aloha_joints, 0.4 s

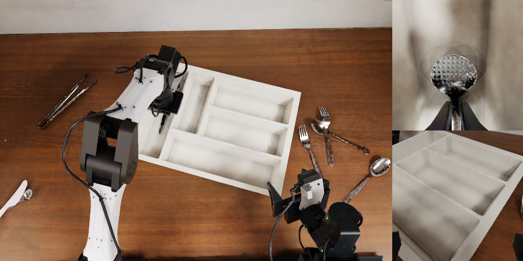R joints -2 1 7 -31 -20 -9, 208 -197 126, 86 31 -42, 34 -94 0, 93. L joints -18 136 110 -59 -1 1, 456 114 17, 6 -1 -100, -30 -95 -1, 9. Camera 32 29 912, 37 0 -93, -2 -100 0
[-0.309, 2.371, 1.923, -1.038, -0.024, 0.014, 0.09, -0.032, 0.025, 0.115, -0.540, -0.342, -0.164, 1.00]

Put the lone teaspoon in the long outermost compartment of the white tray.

[-0.301, 2.377, 1.901, -1.031, -0.025, 0.023, 0.24, -0.032, 0.025, 0.115, -0.540, -0.342, -0.164, 1.00]
